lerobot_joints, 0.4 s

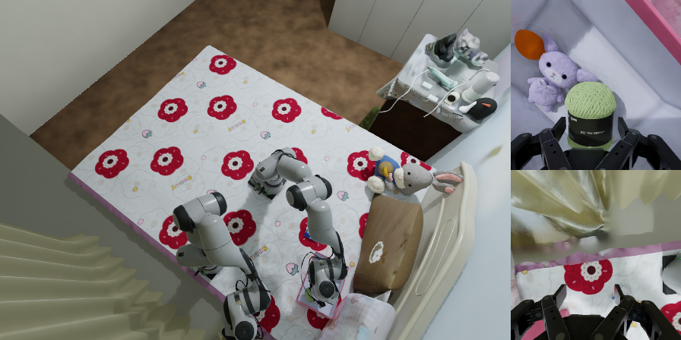R joints -49 -36 30 -153 21 119 64, 348 -410 275, 0 -1 -100, -99 13 0, 82. L joints -17 41 -21 -96 21 138 -104, 572 -95 65, 7 -2 -100, 82 -56 8, 86. Camera 296 -279 1729, -24 32 -91, 80 60 0
{"right_j1.pos": -49.0, "right_j2.pos": -36.3, "right_j3.pos": 30.4, "right_j4.pos": -152.7, "right_j5.pos": 20.7, "right_j6.pos": 118.9, "right_j7.pos": 63.7, "right_grip.pos": 91, "left_j1.pos": -17.0, "left_j2.pos": 41.4, "left_j3.pos": -20.9, "left_j4.pos": -96.3, "left_j5.pos": 21.2, "left_j6.pos": 138.1, "left_j7.pos": -104.1, "left_grip.pos": 96}

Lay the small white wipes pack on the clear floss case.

{"right_j1.pos": -49.0, "right_j2.pos": -36.3, "right_j3.pos": 30.4, "right_j4.pos": -152.7, "right_j5.pos": 20.7, "right_j6.pos": 118.9, "right_j7.pos": 63.7, "right_grip.pos": 91, "left_j1.pos": -15.3, "left_j2.pos": 33.8, "left_j3.pos": -23.5, "left_j4.pos": -98.2, "left_j5.pos": 18.4, "left_j6.pos": 132.4, "left_j7.pos": -102.6, "left_grip.pos": 96}
